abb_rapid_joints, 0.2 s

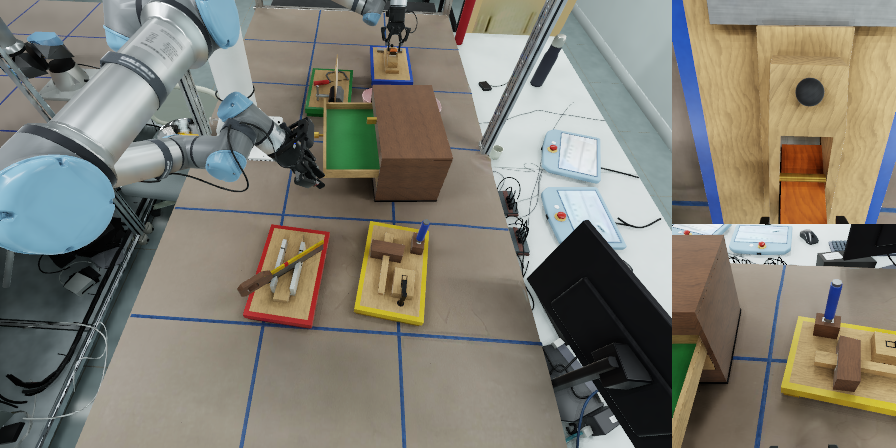R joints 20 -132 143 -45 67 71, 344 -472 276, 62 4 -79, 7 -100 0, 37. L joints -71 -111 -64 -143 -153 -142, 616 521 130, 1 -44 -90, 100 3 -1, 48. Camera 415 -1131 1006, -2 57 -82, 100 5 1
T_ROB_R: MoveAbsJ [20.2,-132.3,142.6,-45.4,67.3,70.7], vmax, fine, tool0;
T_ROB_R: g_MoveTo 36.8;
T_ROB_L: MoveAbsJ [-70.6,-111.0,-64.3,-143.3,-153.0,-142.4], vmax, fine, tool0;
T_ROB_L: g_MoveTo 48.2;

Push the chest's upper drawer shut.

T_ROB_R: g_MoveTo 36.4;
T_ROB_L: MoveAbsJ [-71.5,-110.6,-65.4,-141.4,-153.6,-141.2], vmax, fine, tool0;
T_ROB_L: g_MoveTo 47.4;
